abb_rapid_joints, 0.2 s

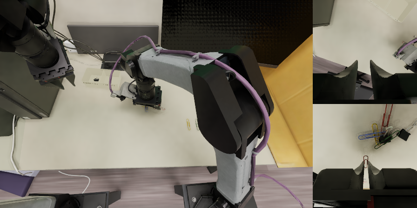R joints 34 122 92 -62 3 -45, 322 -53 38, -1 -7 -100, 98 -20 0, 8. L joints -6 90 90 -70 -11 -26, 320 215 213, 36 15 -92, 38 -93 -1, 27. Camera 57 -5 544, 48 -8 -87, -7 -100 5
T_ROB_R: MoveAbsJ [34.1,122.4,91.9,-62.2,2.8,-44.5], vmax, fine, tool0;
T_ROB_R: g_MoveTo 8.0;
T_ROB_L: MoveAbsJ [-5.5,90.2,90.4,-69.9,-10.8,-25.8], vmax, fine, tool0;
T_ROB_L: g_MoveTo 26.6;

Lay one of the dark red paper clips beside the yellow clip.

T_ROB_R: MoveAbsJ [33.1,119.3,94.0,-65.5,2.4,-32.9], vmax, fine, tool0;
T_ROB_R: g_MoveTo 1.9;
T_ROB_L: g_MoveTo 25.8;
